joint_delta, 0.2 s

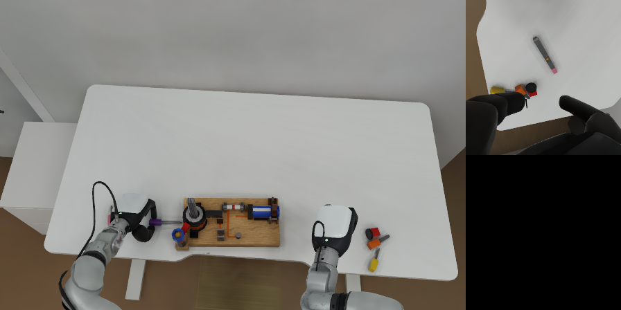R joints -40 -80 89 -51 -26 90 1, 311 -292 171, 31 -40 -87, 95 8 30, 37, tips -10 85 193, -12 139 196, -17 98 120, -37 101 116, -58 103 121. L joints -66 62 -123 32 -29 -13 11, 373 207 17, 5 -27 -96, 99 -13 9, 18, tips -6 87 196, -5 120 199, 5 92 124, 26 97 121, 46 101 126. Camera -3 -30 1193, 45 0 -89, 0 -100 0

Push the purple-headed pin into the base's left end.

R500500500500500500500503t500500500i500500500 L496496501488497512502482t500500500i500500500
